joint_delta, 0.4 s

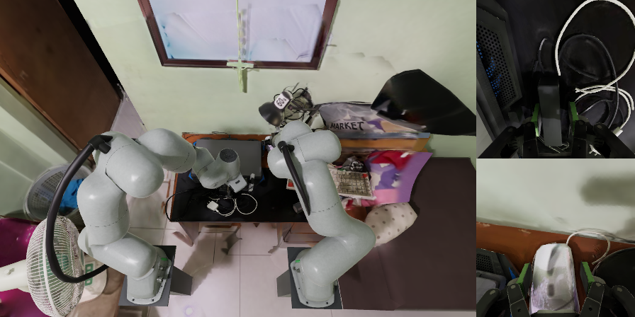R joints -146 -46 148 -122 -41 210 53, 652 -211 21, 60 14 -79, 19 -98 -3, 73. L joints -23 21 -19 -139 19 157 38, 342 11 19, -1 0 -100, -100 9 1, 43. Camera -153 -41 1170, 51 1 -86, 2 -100 -1

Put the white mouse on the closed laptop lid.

R501507499493498498501499 L502493501500501499502499
